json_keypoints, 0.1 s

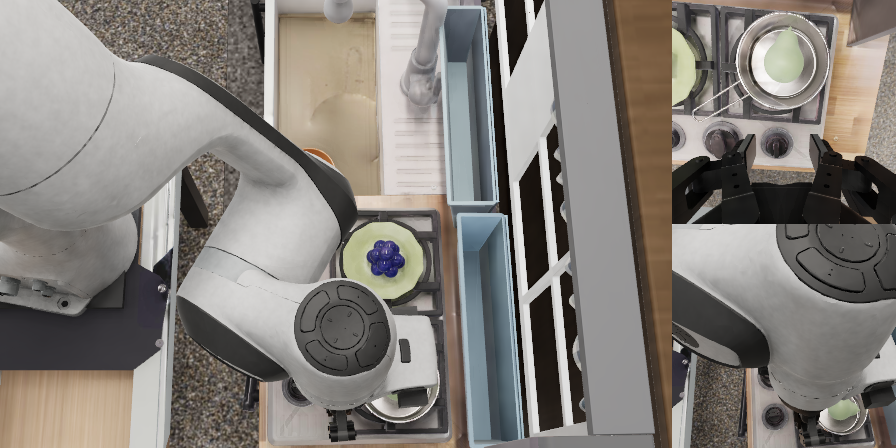R 319 -184 101, -1 0 -100, 8 -100 0, 48. Camera 318 -285 1027, 0 29 -96, 100 -1 0
{"arm": {"points": [320.3, -183.3, 220.6, 315.8, -150.1, 100.5, 321.3, -217.7, 100.7]}}

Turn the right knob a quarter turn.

{"arm": {"points": [279.5, -180.5, 192.6, 275.1, -146.7, 72.7, 283.0, -213.8, 72.5]}}
